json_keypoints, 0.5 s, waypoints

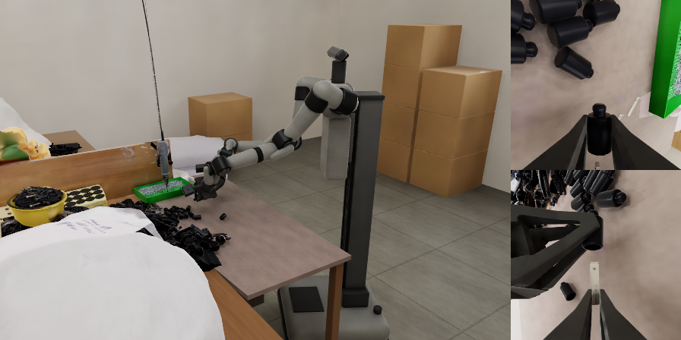R 570 58 65, 34 74 -58, 9 -64 -77, 6. L 627 96 53, 45 -49 -75, 40 -64 65, 19. Base. Camera 475 1868 822, -5 -94 -34, -100 5 0
{"right": {"points": [528.6, -31.3, 134.4, 568.7, 66.2, 75.4, 571.0, 49.5, 55.3]}, "left": {"points": [573.3, 154.2, 143.0, 634.8, 83.4, 65.6, 619.2, 108.4, 40.1]}, "base": [0.0, 0.0, 0.000]}

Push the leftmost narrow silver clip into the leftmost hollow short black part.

{"right": {"points": [531.6, -30.6, 134.6, 571.9, 65.5, 74.0, 573.9, 51.3, 56.9]}, "left": {"points": [574.6, 154.9, 145.2, 632.9, 90.2, 62.1, 624.9, 102.9, 48.9]}, "base": [0.0, 0.0, 0.001]}
